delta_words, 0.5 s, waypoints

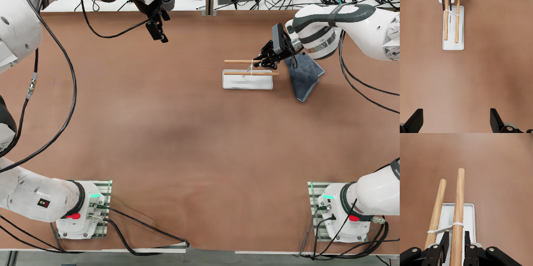R 237 901 632, -71 71 3, 2 -2 100, 24. L -121 646 580, 29 96 -1, -4 0 -100, 88. Camera 1029, -1 95 32, 100 1 0

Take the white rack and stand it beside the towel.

R right 28 up 30 near 4 tipaway 0 open 27 L tipaway 0 open 1
